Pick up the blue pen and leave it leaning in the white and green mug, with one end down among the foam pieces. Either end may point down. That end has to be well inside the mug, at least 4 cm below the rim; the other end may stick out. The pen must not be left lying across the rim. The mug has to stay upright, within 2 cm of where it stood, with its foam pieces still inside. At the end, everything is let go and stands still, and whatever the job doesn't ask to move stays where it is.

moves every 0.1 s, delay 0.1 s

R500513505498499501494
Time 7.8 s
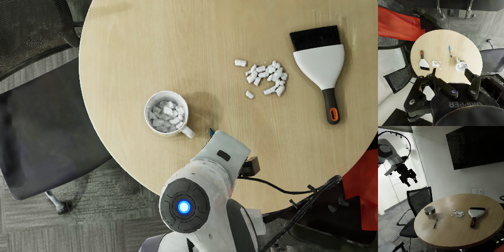C581 R512747273520596522404524485088e533669144

R500526511497498501494
R499549521494496502489
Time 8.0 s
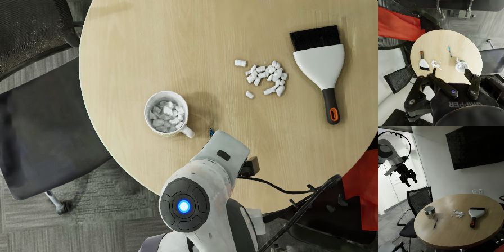C581 R512749274520596520404524484081e533668146

R500567529492494503494
R501579535490493504488
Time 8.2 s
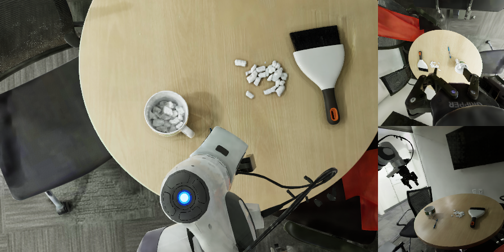C581 R511757276519597518404522482075e532667152

R503584538489492504494
R503584538489492504488
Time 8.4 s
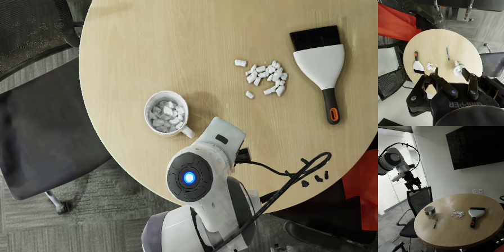C581 R511769280516598513404519478068e532666162

R502582539490492504494
R501580539490492504487
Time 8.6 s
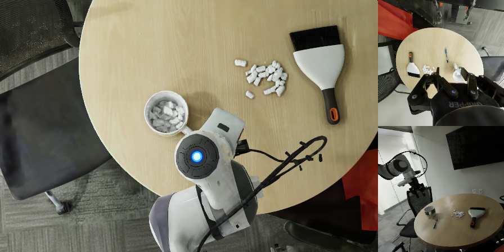C581 R511782284514599508405515474065e531666174

R501580539490492503492
R501582537490492503488
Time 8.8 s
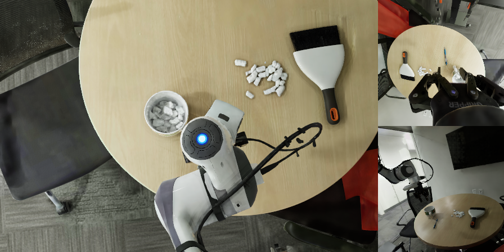C581 R511793288512599503405512470056e531668186

R501583536490492503494
R502585534491491503488
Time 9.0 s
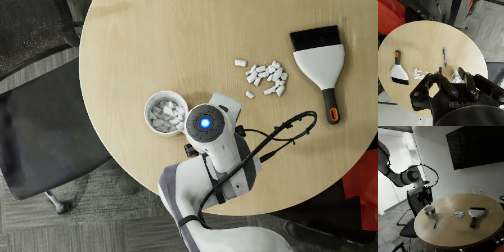C581 R511805291510599497406508467050e530673198

R503586532491491504494
R504578526492492503489
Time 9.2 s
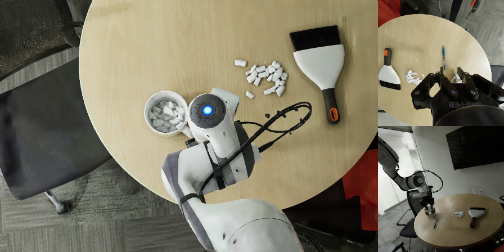C581 R511818294508599492407505463043e530678209

R504570522493493503494
R504553517496495502494
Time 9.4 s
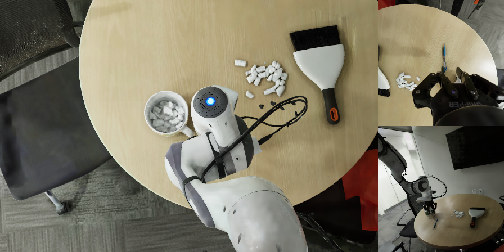C581 R511829296507599488408501460039e531685218

R503539514499496501500
R503522511501497500500
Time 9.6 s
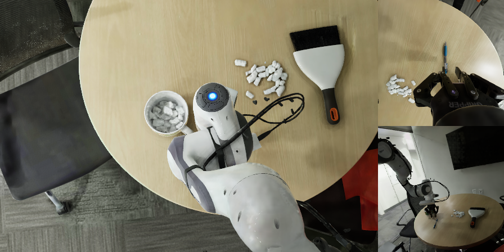C581 R511837297506599485409499459037e531690223

R503509509502497500500
R504501508
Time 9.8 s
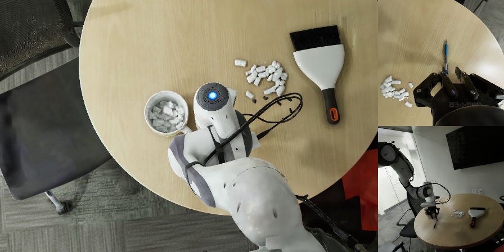C581 R511840298505599485409499459037e531692225

R504498507
R505498506
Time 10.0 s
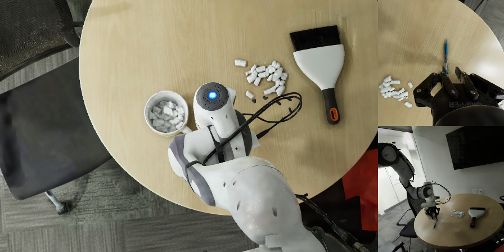C581 R511839298505599486409499459037e531692226

R505498505
R504499504
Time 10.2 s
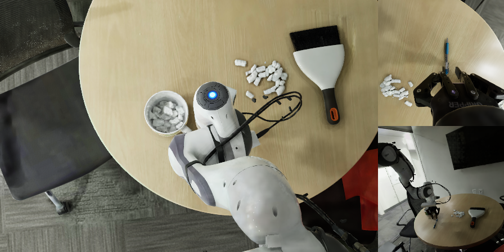C581 R511839299506599486409499458037e531692226

R503499502
R502499501
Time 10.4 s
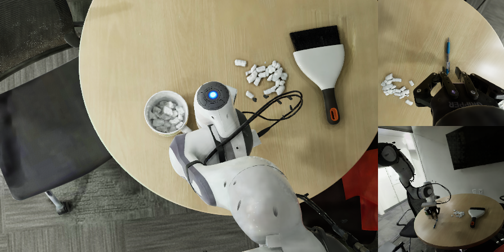C581 R512839299506599487410500457037e531692226

hold
hold
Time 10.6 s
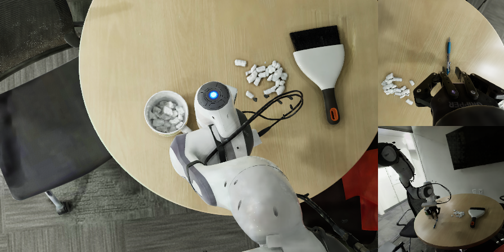C581 R512839300506599487410500457037e531692226

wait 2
R501502499
R502505499
R502506499
R503509498
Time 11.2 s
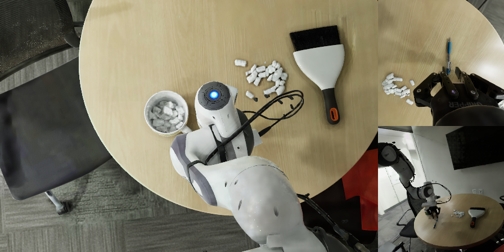C581 R513839300506599487410500457037e531692226

R503511498
R503511498
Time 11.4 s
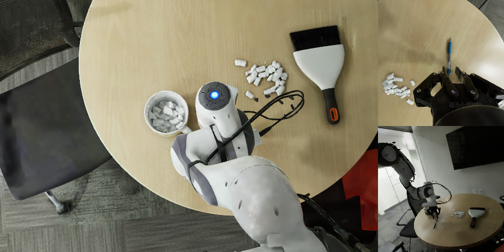C581 R513840300506599487410500457037e531692226

R503512497
R503512498
